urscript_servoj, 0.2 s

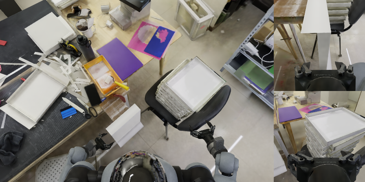R joints -121 74 72 136 20 -32 -37, 300 -342 130, 79 20 -58, 25 -97 0, 102. L joints 117 -64 -42 -117 5 16 41, 236 205 -77, 46 -49 -74, -73 -68 -1, 74. Camera 44 -4 1236, 38 2 -92, 1 -100 -2
servoj([-2.1099, 1.2851, 1.2480, 2.3665, 0.3507, -0.5657, -0.6444]) # right
rq_move(0) # right
servoj([2.0497, -1.1227, -0.7266, -2.0364, 0.0929, 0.2875, 0.7232]) # left
rq_move(69) # left

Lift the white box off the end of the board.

servoj([1.9451, -1.1444, -0.6315, -1.9532, 0.1330, 0.3019, 0.6955]) # left
rq_move(71) # left
